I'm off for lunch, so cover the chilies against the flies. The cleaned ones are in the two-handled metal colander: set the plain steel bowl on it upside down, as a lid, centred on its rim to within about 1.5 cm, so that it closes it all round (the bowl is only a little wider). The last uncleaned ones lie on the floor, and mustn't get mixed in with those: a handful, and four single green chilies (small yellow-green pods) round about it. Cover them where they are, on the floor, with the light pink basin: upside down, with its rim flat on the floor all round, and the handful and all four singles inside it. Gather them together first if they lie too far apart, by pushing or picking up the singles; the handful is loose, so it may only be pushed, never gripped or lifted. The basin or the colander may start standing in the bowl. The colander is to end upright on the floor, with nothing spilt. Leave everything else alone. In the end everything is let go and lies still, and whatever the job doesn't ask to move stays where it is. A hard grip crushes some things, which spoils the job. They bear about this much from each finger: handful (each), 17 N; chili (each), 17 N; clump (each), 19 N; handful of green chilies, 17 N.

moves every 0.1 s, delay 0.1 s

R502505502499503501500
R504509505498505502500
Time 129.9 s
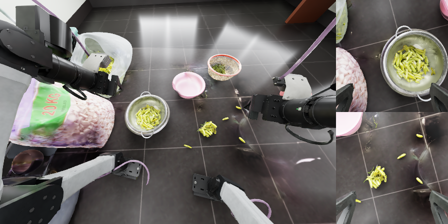C563 R574577289509588547598500482090 L440577315510589545598500480090

R508519509495511505500
R511528513493515507500
R513535516491520508494
R513538517491522508494
R513538518491523507488
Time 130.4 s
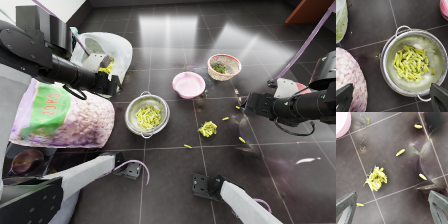C563 R578586293509592538595504468086 L440577315510589545598500480090

R512539518492524507491
R508527513494518504495
R508528513494518504491
R507530514494518504491
R506526511495515504495
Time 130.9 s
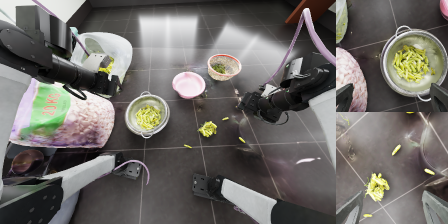C563 R582599299509596526584506446070 L440577315510589545598500480090

R506531512493517505490
R506534512493518505490
R505529510494516504495
R505531512494517504491
R505532512494518504491
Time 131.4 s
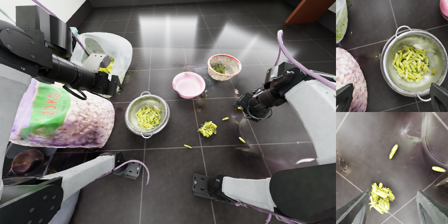C563 R585612304507598516571506430056 L440577315510589545598500480090

R503528510494515503494
R504532511494517504489
R505531512494519504490
R504524511495516503494
R505524510496516502492
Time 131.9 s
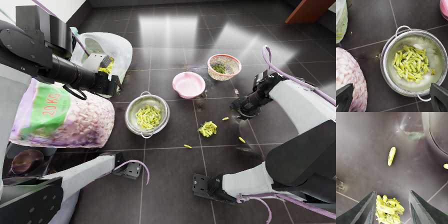C563 R587625308504600507555504417039 L440577315510589545598500480090

R504519508497515502493
R504518507497514502500
R504517506496512502500
R503515504497510502500
R502512503498508501500
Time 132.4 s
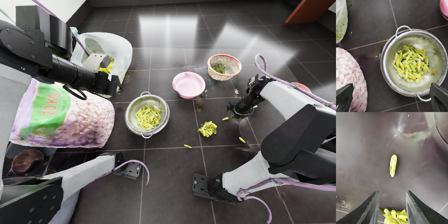C563 R588634311502600503541502409032 L440577315510589545598500480090

R502510502498506501500
R501510500498506501500
R501511499497505502500
R500512498497505502500
R499512497496504502500
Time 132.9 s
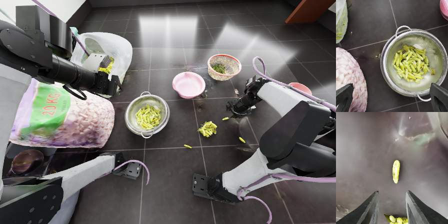C563 R589637313502600503536502407032 L440577315510589545598500480090

R499509497496503502500
R498506496497502502500
R498504496497502502500
R499502496497502501500
R498503496497501502500
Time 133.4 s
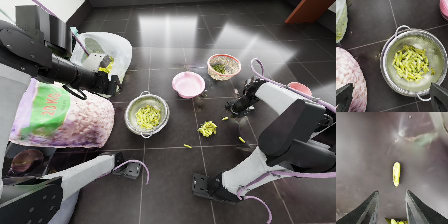C563 R589639313502600502534502406032 L440577315510589545598500480090

R498502496497501501500
R498501496
R499499497
R500498498
hold
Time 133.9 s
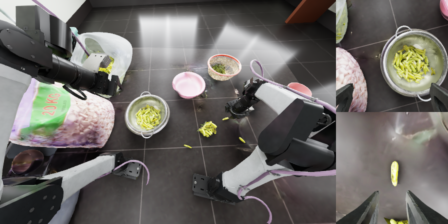C563 R589640312501600500532500405032 L440577315510589545598500480090

hold
hold
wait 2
R501509500
R502517499
R502528498
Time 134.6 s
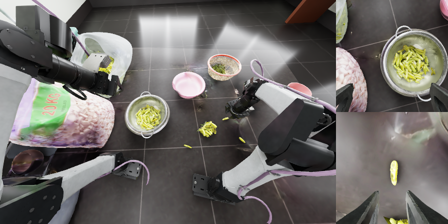C563 R589640312501600500532500405032 L440577315510589545598500480090

R502537496499500500500
R502534497
R504526500
R504516502
R504511501
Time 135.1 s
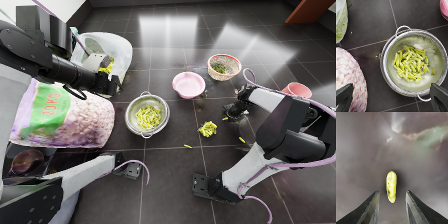C563 R588650311500600498532498405032 L440577315510589545598500480090

R503509499
R502509497
R501509497499500500477
R501508496499500500477
R501507496499499500488
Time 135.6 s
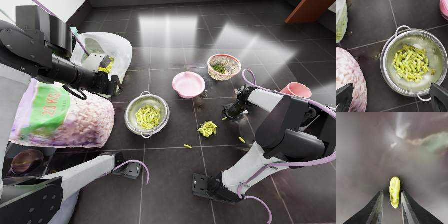C563 R589651312500600499532499405016 L440577315510589545598500480090

R501506497
R501506497
R501506497
R501497497
R501487497
R501475497
R501464497
R501465498
R501468501
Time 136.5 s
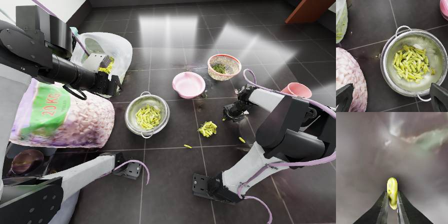C563 R589650311499600497532497405011 L440577315510589545598500480090

R500473502503499498500
R500476502503499498500
R501477504503499498500
R501478504503499498500
R501481504503499498500
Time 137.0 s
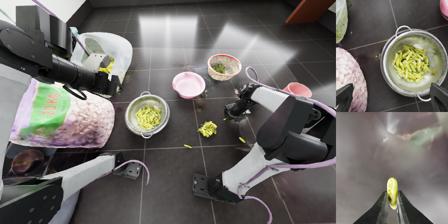C563 R589647310499600496532497405011 L440577315510589545598500480090

R501487504503499499500
R500495502
hold
R499502501
R500502501
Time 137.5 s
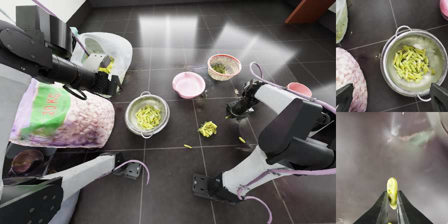C563 R589642311501600499532499405011 L440577315510589545598500480090

R500502501
R500502501
R499503501
R499503500
R499502500
R500502500
R499502500
R499502500
R499502500
R500502500
R500502500
R500502500
R500502500
R494501493501497501500
R488500486502494502500
R479497475504490503500
R475488471507486503500
R476482474510485503500
R476485475512484502500
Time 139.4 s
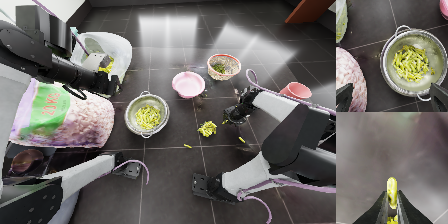C563 R583644302496600499541501409011 L440577315510589545598500480090

R474492473511484503500
R472497470510483503500
R480496481509487502500
R481501483510488502500
R482505485510488502500
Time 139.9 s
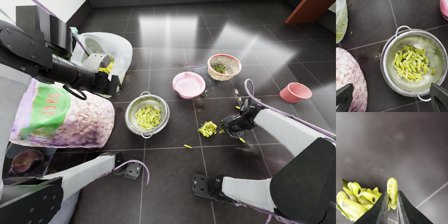C563 R573642289491599507556511418011 L440577315510589545598500480090

R481509481508488502500
R483507485508489501500
R489503492508492500500
R493505498507495500500
R496507502505496500500
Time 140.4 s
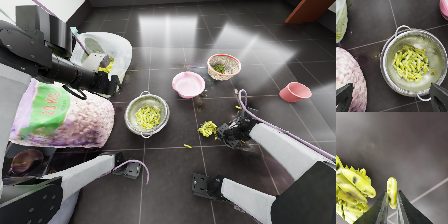C563 R567646281487599512565517426011 L440577315510589545598500480090

R498509502504497500500
R498509502503498500500
R497511500
R497511499
R497511498
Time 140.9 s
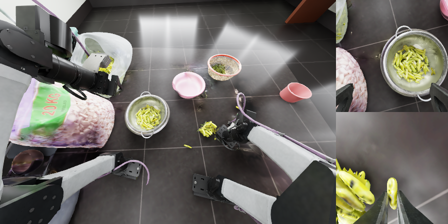C563 R567649282488598515566519428011 L440577315510589545598500480090

R497509499
R497507499
R497504499
R497503499
R496503498
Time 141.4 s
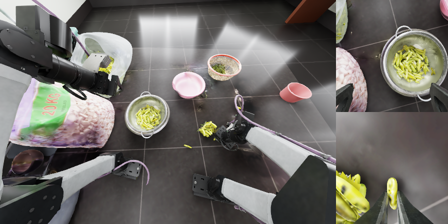C563 R567651281488598515566519428011 L440577315510589545598500480090

R496503498
R497502498
R498501499
hold
hold
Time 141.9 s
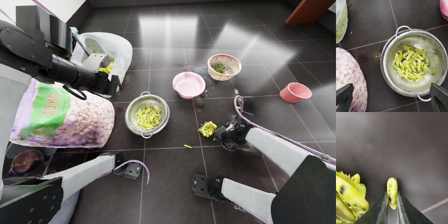C563 R566651281487598515567520428011 L440577315510589545598500480090

hold
hold
R499500500500499500510
R499500500500499500510
R500500500500500500506
hold
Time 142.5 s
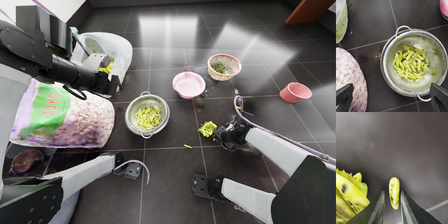C563 R566651281486598516567521429020 L440577315510589545598500480090

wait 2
R503491498500499499500
R504482497
R509478496499492498500
R515475499500486496500
R521480500500480494500
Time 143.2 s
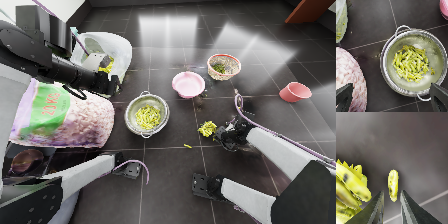C563 R566649280486598514570520432020 L440577315510589545598500480090

R523486497499477493500
R524491494497474493500
R525493494497473494500
R526494495497472494505
R526494494497472494505
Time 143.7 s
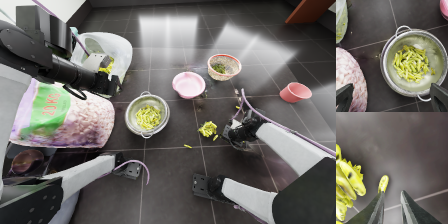C563 R573645281488599511588516454021 L440577315510589545598500480090

R526494495498471494500
R526494494498471494500
R527493494498471495500
R528492494497471495500
R528491495497471495500
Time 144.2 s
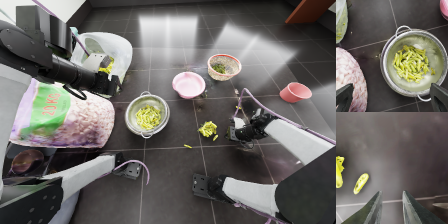C563 R582644280490599507599510487024 L440577315510589545598500480090

R528491494498471495500
R527490493498472495506
R528490492497472495506
R528489492497472495500
R527490492497473495500
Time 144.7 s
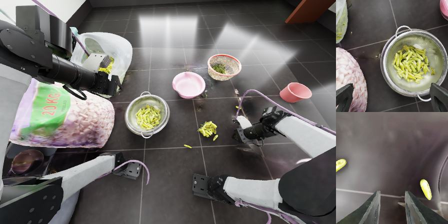C563 R591642280495600505598504521030 L440577315510589545598500480090

R520492492497479497500
R517493493496482497500
R516494493496484498500
R516493494497486498500
R515493493497488498500
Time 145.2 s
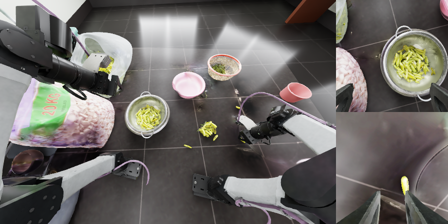C563 R598640280498600503589500545030 L440577315510589545598500480090

R511494494497492498500
R510497494497493499500
R510499494497494499500
R512501494498493498500
R512500495498494498500
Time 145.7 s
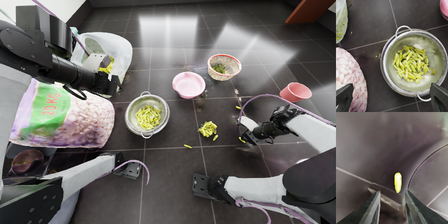C563 R601640279500600502583499555030 L440577315510589545598500480090

R511499497499496498500
R509498497
R508497498
R508497498
R508497498
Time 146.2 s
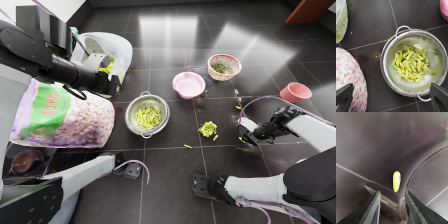C563 R602641279500600502580499560030 L440577315510589545598500480090

R506497498
R503498498
R500499498
R499499498
hold
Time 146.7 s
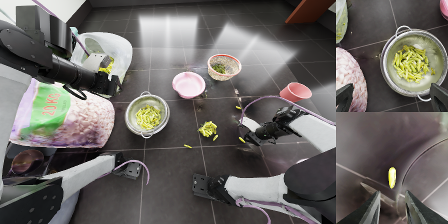C563 R604640279502600502581498559030 L440577315510589545598500480090

hold
hold
hold
hold
hold
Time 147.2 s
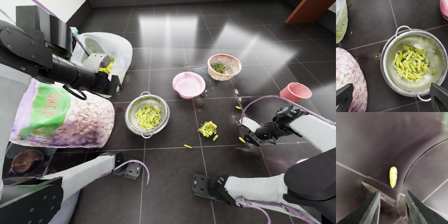C563 R603640278501600501581498559030 L440577315510589545598500480090

hold
R501508500500501500500
R501517499499502500500
R502527498499504500500
R502535496499504499500
R501532496500504499500
R502524499501503498500
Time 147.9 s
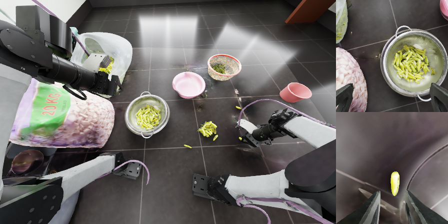C563 R603647277500600499582501558030 L440577315510589545598500480090

R504516503502502497500
R503512503502502498500
R501510501
R499509499
R498508498500502500480
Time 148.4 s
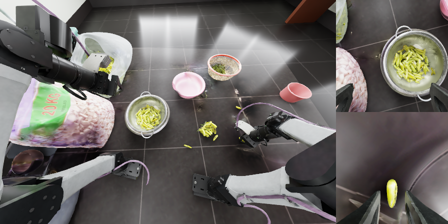C563 R605651278502600500582499557030 L440577315510589545598500480090

R497507498500502500480
R497507497499502500489
R497507497
R497506497
R497506497
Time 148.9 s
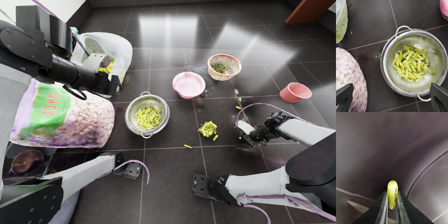C563 R605652278502600500583498556011 L440577315510589545598500480090

R497496498
R497487498
R497475498
R497464497
R498465499
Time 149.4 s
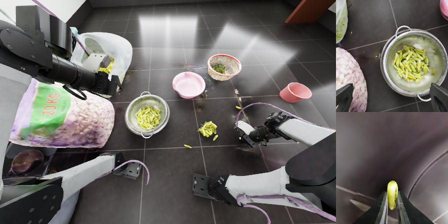C563 R604651277501600499583500555011 L440577315510589545598500480090

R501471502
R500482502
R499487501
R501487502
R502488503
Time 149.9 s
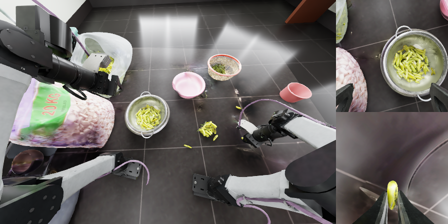C563 R604646276500600498583501555011 L440577315510589545598500480090

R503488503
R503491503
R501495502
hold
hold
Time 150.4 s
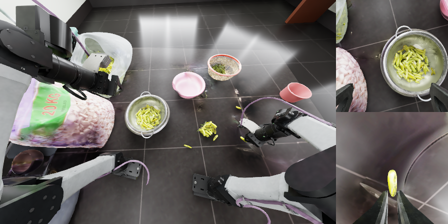C563 R604643277502600499583499555011 L440577315510589545598500480090

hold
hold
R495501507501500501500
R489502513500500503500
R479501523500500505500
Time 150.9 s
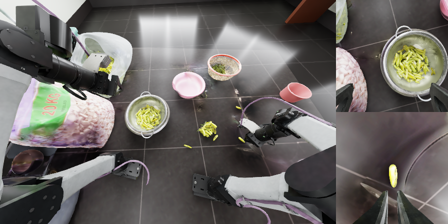C563 R604642278502600499584499555011 L440577315510589545598500480090

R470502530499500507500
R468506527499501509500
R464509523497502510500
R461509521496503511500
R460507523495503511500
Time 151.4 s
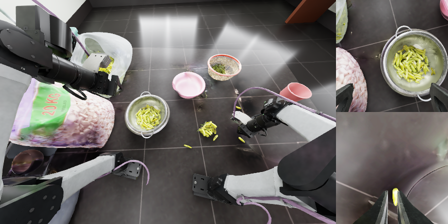C563 R595641288498600500583502556011 L440577315510589545598500480090

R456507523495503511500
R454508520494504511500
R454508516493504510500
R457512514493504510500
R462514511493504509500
